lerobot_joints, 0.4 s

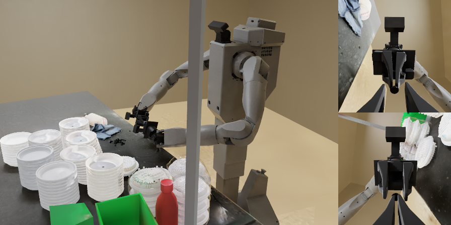R joints -50 -46 76 86 -119 -35 36, 579 -14 181, 7 100 3, 26 1 -97, 4. L joints 41 44 -64 -87 117 39 31, 581 13 183, 10 -99 3, -25 0 97, 26. Torso joints -129. Base. Camera 1032 1725 902, -31 -89 -34, -94 33 0
{"right_j1.pos": -49.7, "right_j2.pos": -46.3, "right_j3.pos": 75.9, "right_j4.pos": 86.5, "right_j5.pos": -119.4, "right_j6.pos": -34.9, "right_j7.pos": 36.1, "right_grip.pos": 4, "left_j1.pos": 40.8, "left_j2.pos": 44.3, "left_j3.pos": -63.7, "left_j4.pos": -87.3, "left_j5.pos": 116.6, "left_j6.pos": 38.6, "left_j7.pos": 30.8, "left_grip.pos": 29, "t1.pos": -128.5, "forward.pos": 0.0, "left.pos": 0.0, "turn_left.pos": 0.0}

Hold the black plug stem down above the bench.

{"right_j1.pos": -49.7, "right_j2.pos": -46.3, "right_j3.pos": 75.9, "right_j4.pos": 86.5, "right_j5.pos": -119.4, "right_j6.pos": -34.9, "right_j7.pos": 36.1, "right_grip.pos": 0, "left_j1.pos": 41.0, "left_j2.pos": 44.4, "left_j3.pos": -64.1, "left_j4.pos": -87.3, "left_j5.pos": 116.6, "left_j6.pos": 38.6, "left_j7.pos": 30.9, "left_grip.pos": 29, "t1.pos": -128.5, "forward.pos": 0.0, "left.pos": 0.0, "turn_left.pos": 0.0}
